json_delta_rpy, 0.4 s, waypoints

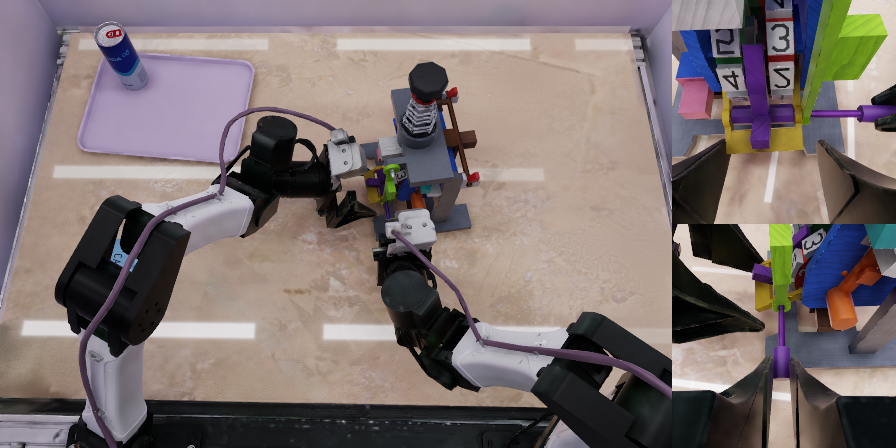R 317 -75 76, 96 14 -25, 14 -99 0, 13. L 399 -36 60, 15 -94 -32, -99 -15 -2, 68. Camera 1 -10 907, 37 3 -93, 2 -100 -2

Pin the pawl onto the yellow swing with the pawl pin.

{"right": {"position": {"x": 21.7, "y": 4.0, "z": 2.4}, "rotation": {"roll": 0.3, "pitch": 0.8, "yaw": 1.4}, "grip": 0.10}, "left": {"position": {"x": -10.8, "y": 0.2, "z": -5.3}, "rotation": {"roll": 0.5, "pitch": 2.5, "yaw": -0.5}}}
